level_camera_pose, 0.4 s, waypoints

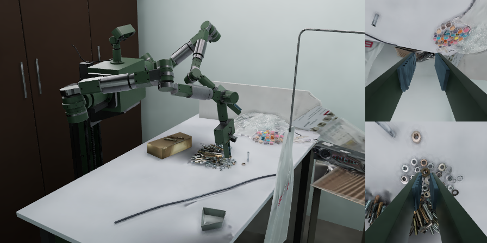R 209 780 1691, 14 99 -4, -42 2 -91, 13. L 279 636 1900, 75 64 -14, 18 0 98, 32. Camera 829, 0 34 94, 100 0 0
R552695673514599496458502409013 L570659725575564486518500598032

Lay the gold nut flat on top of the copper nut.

R561697673537592486466499406008
